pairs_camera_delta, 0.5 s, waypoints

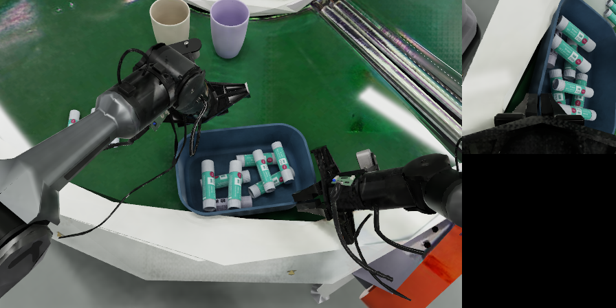R 122 78 715, -68 18 71, -33 -94 -7, 4. L -41 -71 723, 14 11 98, -96 26 11, 26. Camera 730, 6 -47 -88

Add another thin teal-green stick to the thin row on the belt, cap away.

R: position x=+0 y=+0 z=+0 rotation rx=+0.1 ry=+0.0 rz=+0.0 grip=-3 | L: position x=+96 y=+67 z=-2 rotation rx=-9.9 ry=+2.1 rz=-3.9 grip=-1
